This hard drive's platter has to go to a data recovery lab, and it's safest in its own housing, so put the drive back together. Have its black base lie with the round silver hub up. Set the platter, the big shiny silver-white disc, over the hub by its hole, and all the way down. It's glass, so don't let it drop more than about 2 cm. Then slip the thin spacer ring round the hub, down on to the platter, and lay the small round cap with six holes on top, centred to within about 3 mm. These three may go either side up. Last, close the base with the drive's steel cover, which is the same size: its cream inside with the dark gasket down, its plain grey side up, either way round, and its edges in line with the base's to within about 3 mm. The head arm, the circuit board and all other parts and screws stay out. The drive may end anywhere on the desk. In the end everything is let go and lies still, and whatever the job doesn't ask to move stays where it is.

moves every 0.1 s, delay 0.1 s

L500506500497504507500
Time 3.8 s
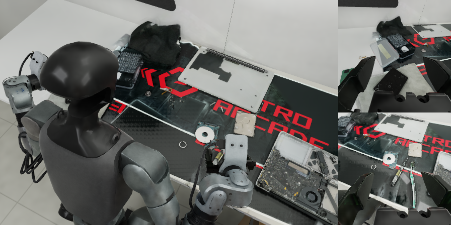C556 R535677340503558581600506492082e508672283 L418680416570529566570491429082e401689353

L499513501495508513500
L498518501492511518500
L498521500491512519500e471478501
L498521500491512520500e471475502
L500519500492512518500
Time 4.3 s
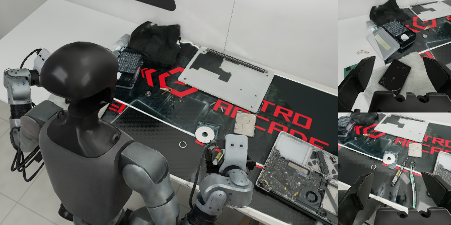C556 R535677340503558581600506492082e508672283 L417687416568553550560500420082e394683355

L500518501493512517500
L497519501492511518500
L495520501492511519500e483473512
L495519501492511520500e485471514
L497518500492511519500
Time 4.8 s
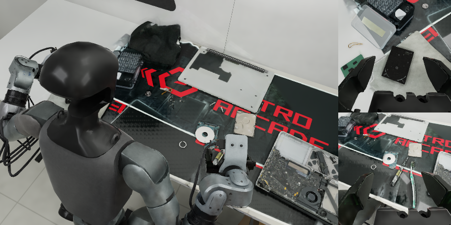C556 R535677340503558581600506492082e508672283 L417695416557576531543505410082e386673360

L498518501492511517500
L496517502493510517500
L495514502494508515500
L494512501495506513500e499480514
L495507502497504508500e498483509
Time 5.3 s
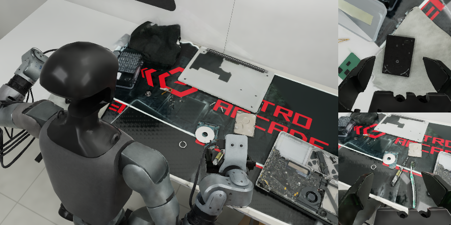C556 R535677340503558581600506492082e508672283 L416702416541590514527503404082e385665367

L497504502498503506500
L499505502497503506500
L498504504498504508500
L496506503497504509500
L495505502498503507500
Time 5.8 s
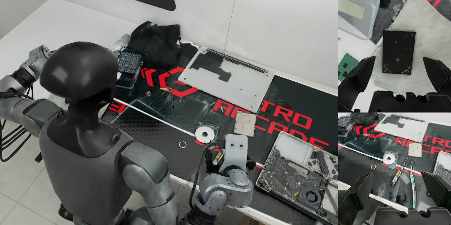C556 R535677340503558581600506492082e508672283 L416705416532594506520500402082e385660371

L495502503500501505500
L496499504
L497496505e499493502
L498495506e499493502
L499495505
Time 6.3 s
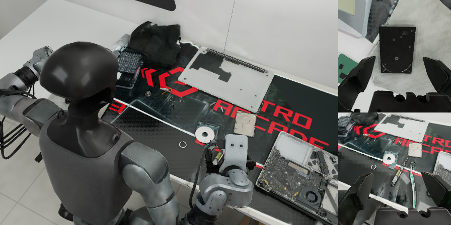C556 R535677340503558581600506492082e508672283 L415706416527596505518500402082e386659372

L500498503
L500498503
L500497502
L500498502
hold
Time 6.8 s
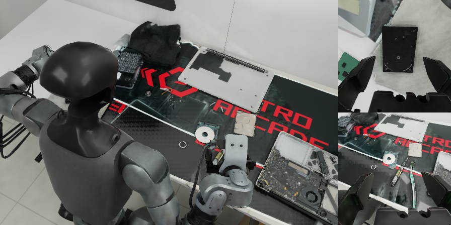C556 R535677340503558581600506492082e508672283 L415705416528596506519500402082e386658372

hold
hold
L500506500
L500511500500501500500
L501514500
L501513500
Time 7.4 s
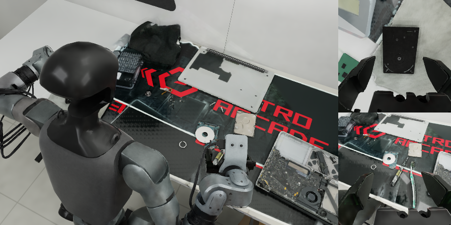C556 R535677340503558581600506492082e508672283 L416708416529596505518500402082e386659372

L500509500
L499508500500501501500
L499508500
L500508500
L500508500
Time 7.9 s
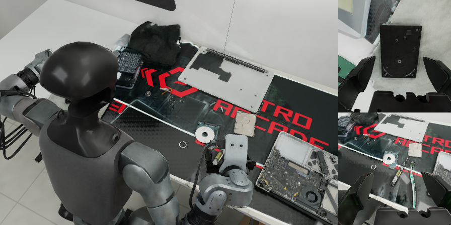C556 R535677340503558581600506492082e508672283 L416711416528596505517500402082e386661372

L500508500
L500506500
L500503500
L500502500500500501493
L500501500500500500493
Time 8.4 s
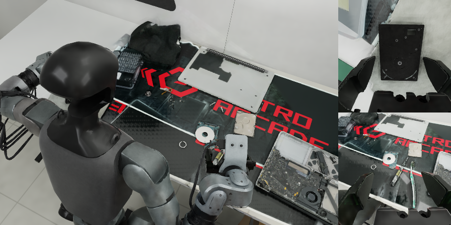C556 R535677340503558581600506492082e508672283 L416712416528596505517500402080e387662372

L500502500500500500495
hold
hold
hold
L500500500500500500493
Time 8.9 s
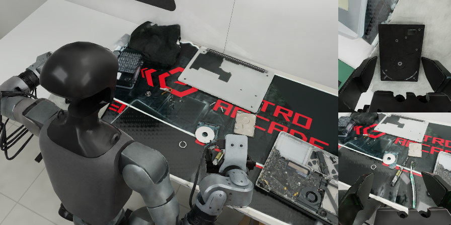C556 R535677340503558581600506492082e508672283 L416713416528596505517500402075e387662372

L500500500500500500493
L500500500500500500486
L500500500500500500486
L500500500500500500493
L500500499500500500493
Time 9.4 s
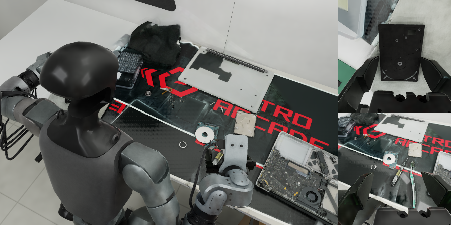C556 R535677340503558581600506492082e508673283 L416713416528596505517500402070e387662372

L500500500500500500493
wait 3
R499500503502499502500 L502494499499501499490
R497501505503497504500 L504489498
R496501507504496506500 L506483498499501498490
R495501508505495506500 L508481498499501497490
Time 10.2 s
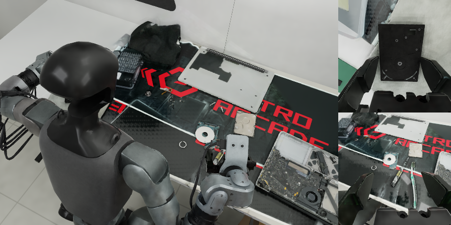C556 R536677341500557583599509493082e508673283 L416711416528596505517500401070e387661372

R495500506504496504500e499496495 L506485498499500497490
R496500505503497504500e499494493 L509489497498500496490
R495499506503496504500 L513490496497501494490
R496498508505496504500 L516491495495501493490
R496500507504496504500 L517491494495502493490
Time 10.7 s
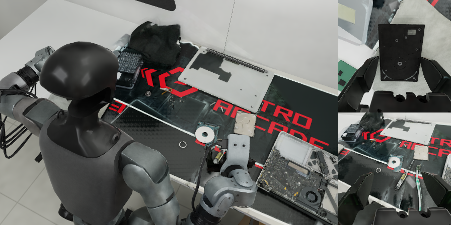C556 R534678343493552585599516498082e508672283 L420706415534594502516496401070e387659373

R496500507504496504500 L517493492495501493490
R496500506504497504500e500496496 L514494492495501494490e500495503
R495499506504497505500e500495496 L516493492495501493490e501494503
R495499506504496505500 L516492493495502493490
R495498508505496504500 L517493493495501492490
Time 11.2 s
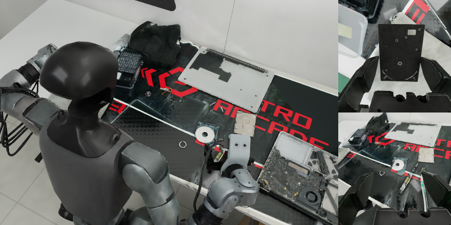C556 R533678345487547587598522503082e508672283 L426703413543590495513488402070e388659375

R496499507504496504500 L516492493495501493490
R495498507504496504500 L517492492495501493490
R496499506504496504500 L516493492495502493490
R495499506504496504500 L516493492495502493490
R495499506504496504500e501498499 L516493492495502493490e502497504
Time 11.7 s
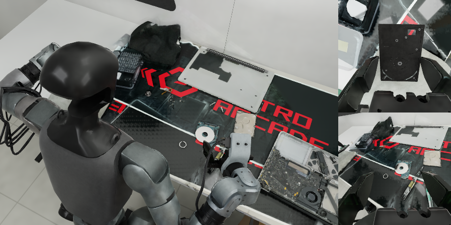C556 R532679348481542589596527508082e509672284 L433700411551586490511482402070e389659376

R495499506504496504500e501497498 L516492492495502493490e502496504
R495498507505496504500 L516492492495502493490
R495498507505496505500 L517491493495501493490
R496498506504497504500 L515492494495501493490
R495498506504496504500 L515493493495501493490
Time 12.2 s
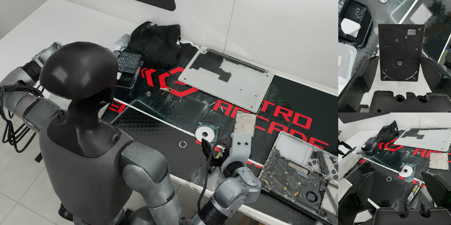C556 R531679350475537590594532513082e509673285 L439697409558580485507476403070e390660378

R494498507505496504500 L516493492495502493490
R494498508505496505500 L517492492495501493490
R494498508505496505500e502499501 L517491492495502493490
R493497508505496505500e503498501 L517491492495502492490
R494497507504496504500 L515492493495502493490
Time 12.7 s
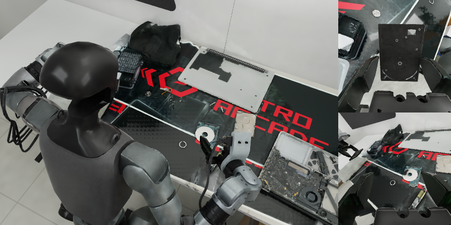C556 R529679353469530590591537519082e510674286 L445695406565573479503470405070e392662379

R494497507505496504500 L515493492495502493490e503499504
R494497507505496504500 L516492493495502493490e503499504
R493497508505496504500 L517492492495502493490
R493497508505496504500 L517492493495501492490
R493497508505496505500 L517493492494501492490
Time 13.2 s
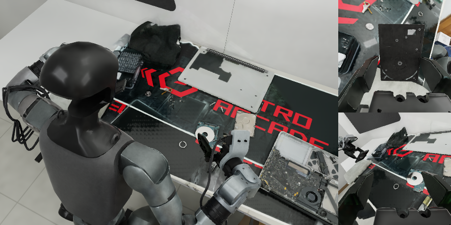C556 R527679356464524590588541524082e511674287 L452692404571565474498464407070e394663380

R494496507505496504500 L515493493495501493490
R493496507504496504500 L515492495496501493490
R492496508505496504500 L515492494496502493490
R492497509505496505500 L517491493495502492490
R492497509506496505500e503500503 L517492493495502492490
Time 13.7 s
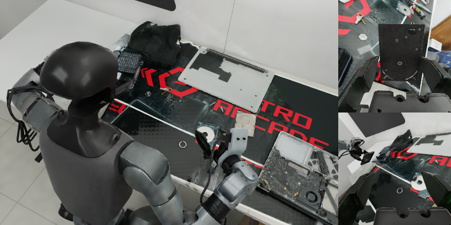C556 R525680359459517590584545530082e511676290 L459690401577556468493459409070e397666381

R492496509505495504500e503499502 L517493493495502492490
R493496508505496504500 L514493494496501494490
R493496508505496504500 L514493494496501494490
R493496508505496504500 L515493493495502493490
R491495509505496504500 L518492492495503492490
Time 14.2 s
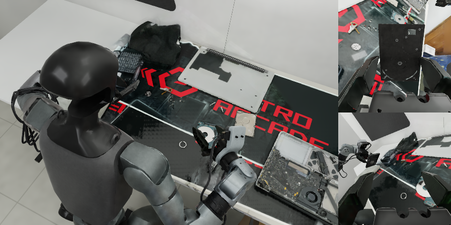C556 R523680362455511589580548535082e511677292 L464689399581548465489454412070e400669382

R491495510505496505500 L518492493495502492490
R491495510506496505500 L518493492495502492490
R493496508505496504500 L514494494496502493490
R492496508505496504500 L514493494496502493490
R491496509505496504500 L515493494496502493490
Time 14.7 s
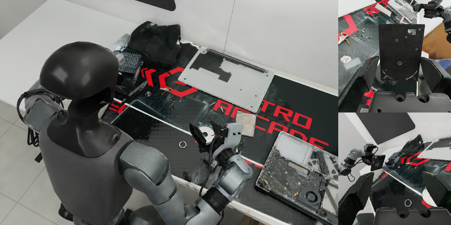C556 R520680365450502587575552541082e511679295 L471687397584537461483450415070e404673382

R490495510505496504500e502501505 L518492492495502492490
R490496510505496504500e502501505 L518493492496502492490
R490494511506496504500 L518492491496503491490
R492495509505497504500 L514493493497503493490
R492495508505496504500 L514493494496503493490
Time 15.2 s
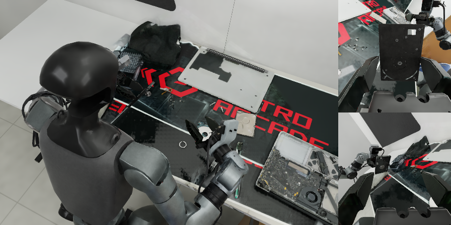C556 R517680369447496585571553546082e511680297 L477686394587527458477447418070e408676382

R492495509505496504500 L515493493496502492490
R490494510506495505500 L518492491495503491490
R490495510506496505500 L518492491496503491490
R490495510506496504500 L518493492495503492490
R492495508505496503500 L514493493497502493490
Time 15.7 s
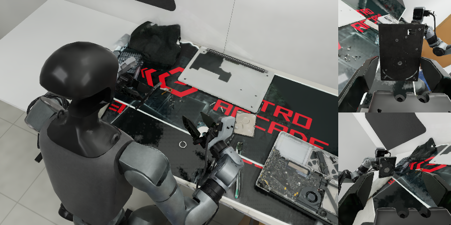C556 R514679373445488582565555552082e511682301 L483685392588516455470445422070e412679381

R492495508505496503500 L514493493497502493490
R491496509505496503500 L514493493497502493490
R490496510505496504500e502501508 L516493491496503492490
R491496509505496503500e503500507 L515493492496503492490
R491494509505496504500 L515493492497503493490
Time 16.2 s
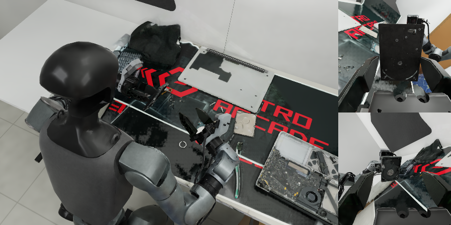C556 R511680376442482580560556557082e510683304 L489684390589506454465444425070e417681380

R492493509505497504500 L513493493497503494490
R493493507505497503500 L511493493498503495490
R494493506505497503500 L510494494498503495490
R494493505505497502500 L509494493499503495490
R494494505504497502500 L509494493499503494490
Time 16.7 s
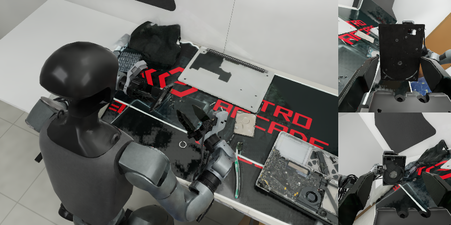C556 R509680378441476577556557560082e510684307 L493683389588499453461443428070e420682380

R494494505504497502500 L509493493499503495490
R494494505504497502500 L509494494499503495490
R494494505504497501500 L508494494499503496490
R495494504503497501500e504498503 L507494494499503496490
R495494504503498501500e505497502 L507494494499503496490
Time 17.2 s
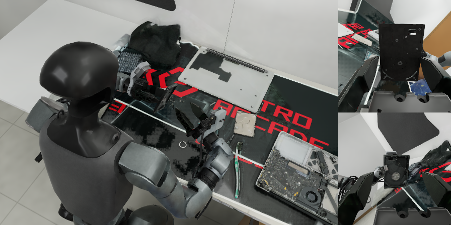C556 R508680380440474576554556562082e510684308 L496683388588494453458443430070e423683379

R495493504504498502500 L507493493499503496490
R495493505504498502500 L507493493500502496490
R496493504504498502500 L506493494500502496490
R495493504504498502500 L507494494500502496490
R495493504504498502500 L507495494499503496490
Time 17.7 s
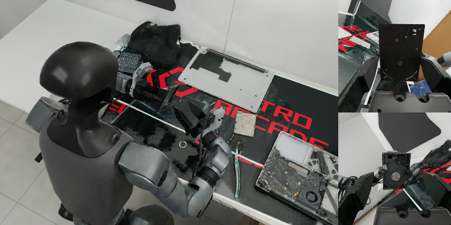C556 R507680381440472575552557563082e511684309 L497682388588491453457443430070e424684379

R495492504504497501500 L507494494499503496490
R495492504504497501500 L506494494499503496490
R495493504504497501500 L506493493500503496490
R496494503503498501500 L505494493500503497490
R497494502503498501500 L504494494501503497490
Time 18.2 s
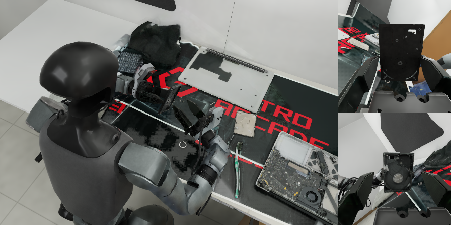C556 R506680382439469573550557565082e511684310 L499682387587488453455443432070e426684378

R497494502503499500500 L503494495501503498490
R497493502503499500500e504497500 L503494495501503498490
R496493502503499500500e504497500 L503494494500503498490
R497493501 L502494494500502498490
R498496501 L502495496
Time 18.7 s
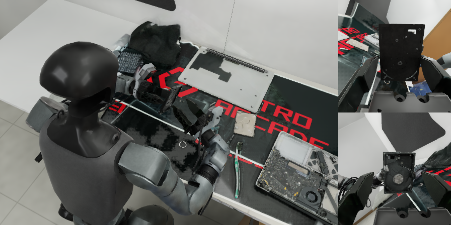C556 R505679382439468572550556567082e511684310 L500682386587487452454443432070e427684378

R500498500 L501495497
L501498499
hold
hold
hold
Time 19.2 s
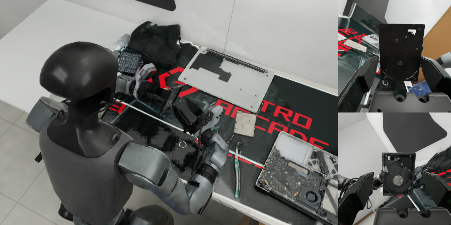C556 R505678383439467572549555567082e511684311 L500681386586486451452444432070e427684378

hold
R498500502
R497500504
R495500505
R495501505
R495501505499500500500
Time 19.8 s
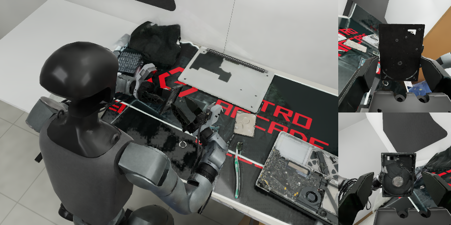C556 R504678384439467572549555567082e511684311 L500681386586486451452444432070e427684378

R495501505
R495501504
R495501504
R496501504
R495502504
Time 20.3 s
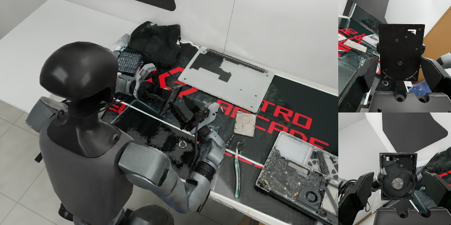C556 R503678386439467572550556567082e510684312 L500681386586486451452444432070e427684378

R496502503
R496502503
R496501504
R495500504
R495500504
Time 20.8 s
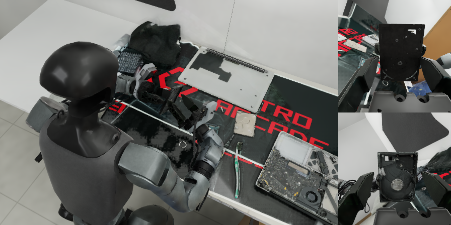C556 R501678387439467573549556567082e510685313 L500681386586486451452444432070e427684378

R495500503
R496501503
R497501502
R498501501
R499502501
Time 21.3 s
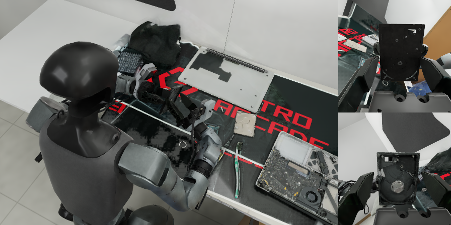C556 R500678388439467572550556567082e510685313 L500681386586486451452444432070e427684378

R499501501
R499501500499500500493
R499501500499500500493
R499501500499500500486
R500501500499500500486
R500501500500500500486
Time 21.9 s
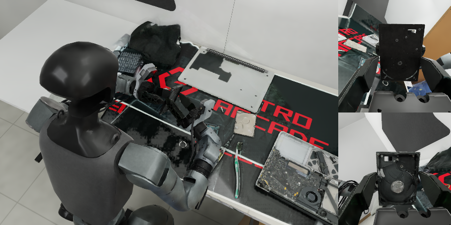C556 R500678388439468572550556566070e510685313 L500681386586486451452444432070e427684378

R500501500500500500486
R500501500500500500493
R500501500500500500493
R500500500500500500493
hold
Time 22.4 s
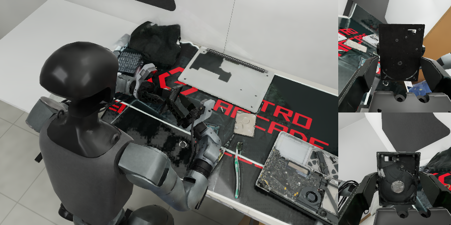C556 R500678388439468572550556567070e510685313 L500681386586486451453444432070e427684378

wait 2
L500500500500501500514
L500500500500501500513
L500500500500500500510
L500503500
L500503500
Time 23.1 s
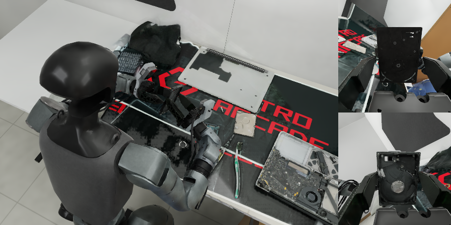C556 R500678388439468573550556566070e510685313 L500680386586486450452445432081e427684379

hold
hold
R504500496 L495501503
R508500493 L491500507
R511500491 L487499511
R512500492 L487497511
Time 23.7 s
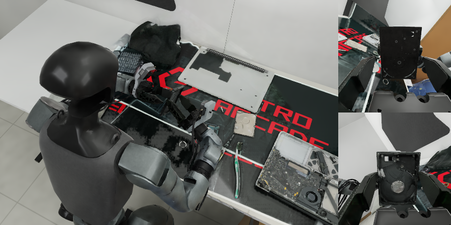C556 R502679386439469572550556566070e511684312 L498681387586487450452444432081e426683379

R507503494498499495490 L490502512504500504493
R503505496495497489490 L492506512508501508493
R499507497494496487490 L494509512509501510486
R496508499494496486490 L494512511510501512486
R496509499494496485490 L494513512511500512486
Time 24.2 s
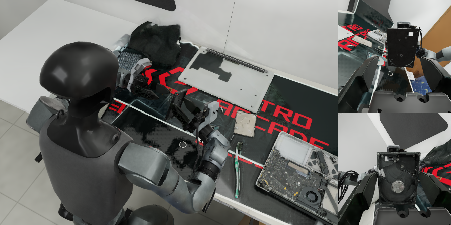C556 R503681384433481572554554565070e514682311 L495683392586499449457446428065e424680383

R498507499494496485490 L494512511510500511486
R498508499494496485490 L494512511510500511486
R498508499494496485490 L494512513511500512486
R498508499495496486490 L494511513510500512486
R498508499494496485490 L493511513510500512490
